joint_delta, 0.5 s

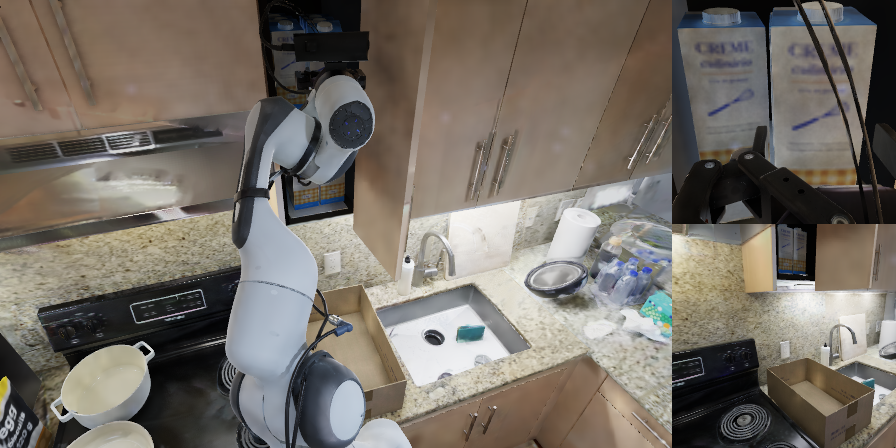R joints -84 -39 50 -85 73 146 147, 615 19 1000, 100 -3 1, -3 -100 -1, 79. Camera -253 157 1198, 81 -15 -57, -18 -98 -1

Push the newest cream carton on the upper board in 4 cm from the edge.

R543459486401524509459456
